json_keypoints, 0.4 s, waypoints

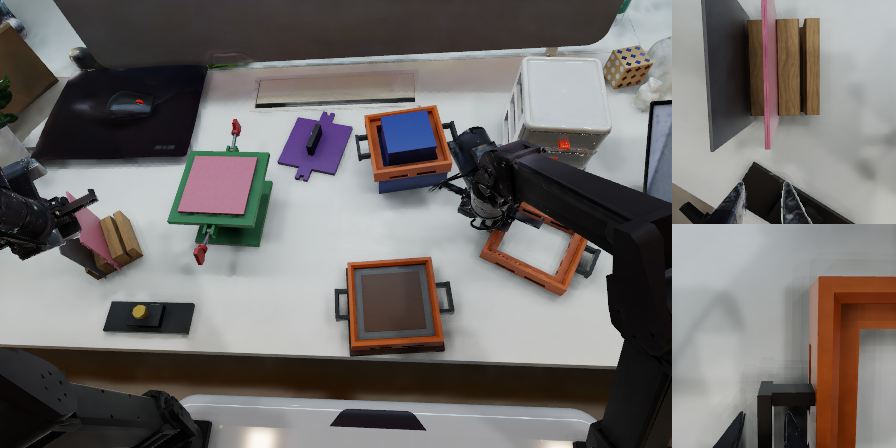R 400 -188 28, 30 -17 -94, -49 -87 1, 20. L 274 500 178, 28 19 -94, 55 -83 0, 15. Camera -11 -9 742, 48 12 -87, 6 -99 -11
{"right": {"points": [364.9, -166.8, 140.6, 410.3, -170.0, 27.7, 390.6, -205.0, 28.0]}, "left": {"points": [240.4, 478.1, 290.9, 283.8, 486.0, 178.0, 264.6, 514.9, 177.9]}}

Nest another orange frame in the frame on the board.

{"right": {"points": [364.9, -166.8, 140.5, 405.4, -178.8, 27.7, 395.6, -196.2, 27.8]}, "left": {"points": [240.6, 478.2, 290.7, 284.0, 485.7, 177.7, 264.5, 515.1, 177.7]}}
